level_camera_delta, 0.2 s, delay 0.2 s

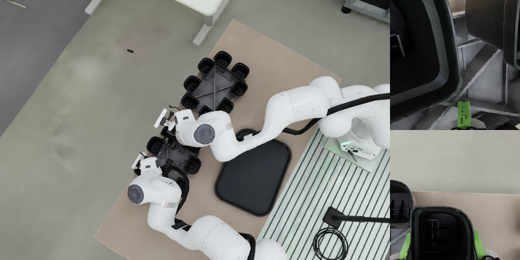R -93 1409 313, -37 91 20, 47 0 88, 62. L -103 1488 180, 28 88 37, 46 -47 76, 0. Camera 1528, 0 97 23, 100 0 0

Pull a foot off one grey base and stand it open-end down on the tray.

R520448509479503508459 L504460505503499498540
